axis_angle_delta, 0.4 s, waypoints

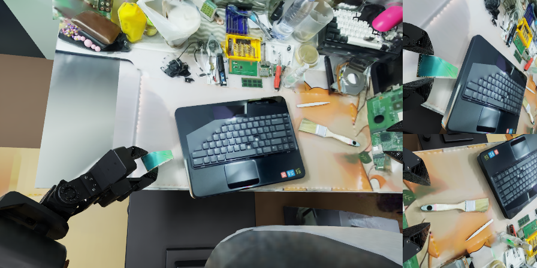R 292 -428 117, 16 49 -86, 95 -32 0, 62. L 221 210 48, 40 -59 -70, -81 -58 2, 39. Camera 141 212 707, 23 -19 -95, 1 -98 20

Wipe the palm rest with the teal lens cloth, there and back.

right position: 0.0 0.0 0.0; rotation: 0.27 -0.88 -0.40 0.3
left position: 0.6 0.3 0.9; rotation: 0.02 -0.07 -1.00 17.2; gripper: 3.2
